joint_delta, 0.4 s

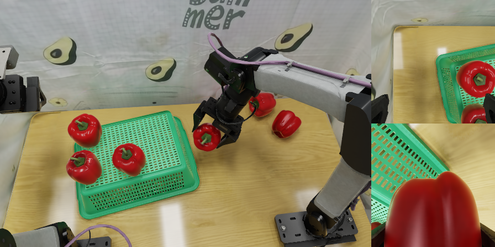R joints 34 100 76 -61 -29 69, 233 -59 137, -21 45 -87, -59 -77 -26, 69. L joints 11 75 90 -79 7 12, 276 345 299, 45 -4 -89, -4 -100 2, 89. Camera -103 38 773, 51 -6 -86, -12 -99 0

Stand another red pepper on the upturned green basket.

R559609644451215729495 L500500500500500500501
